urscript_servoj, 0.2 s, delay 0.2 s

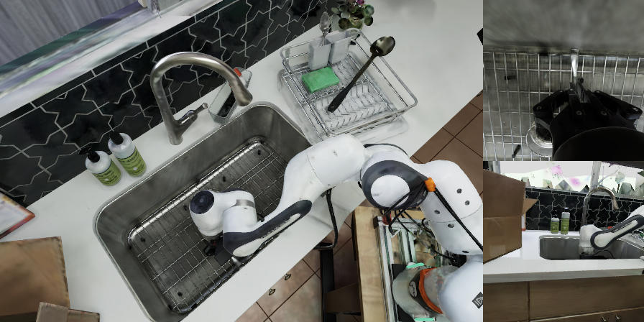R joints 129 -62 -132 -94 -44 123 56, 615 -98 44, -16 15 -98, 70 72 -1, 16. Camera 549 121 1151, 3 -46 -89, -100 -8 1
servoj([2.2486, -1.0737, -2.3052, -1.6319, -0.7696, 2.1383, 0.9790])
rq_move(208)

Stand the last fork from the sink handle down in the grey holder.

servoj([2.2619, -1.0821, -2.3175, -1.6234, -0.7837, 2.1703, 0.9964])
